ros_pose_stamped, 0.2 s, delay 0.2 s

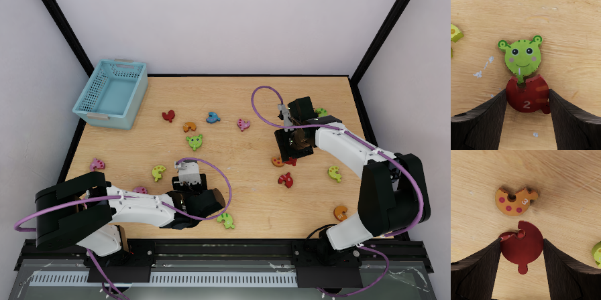R 304 -223 80, 36 9 -93, 27 -96 1, 49. L 210 103 38, 86 8 -51, 10 -99 2, 49. Camera -119 -3 849, 50 0 -86, 0 -100 0
right_pose: {position: {x: 0.3036, y: -0.2234, z: 0.0802}, orientation: {x: -0.973, y: -0.132, z: -0.186, w: 0.022}}
right_gripper: {position: 0.0491}
left_pose: {position: {x: 0.2098, y: 0.1035, z: 0.0384}, orientation: {x: -0.867, y: -0.049, z: -0.495, w: 0.018}}
left_gripper: {position: 0.0494}

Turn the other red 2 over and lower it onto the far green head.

right_pose: {position: {x: 0.3035, y: -0.2234, z: 0.0801}, orientation: {x: -0.974, y: -0.132, z: -0.186, w: 0.021}}
right_gripper: {position: 0.0365}
left_pose: {position: {x: 0.2124, y: 0.1086, z: 0.0237}, orientation: {x: -0.876, y: -0.035, z: -0.481, w: 0.024}}
left_gripper: {position: 0.0391}
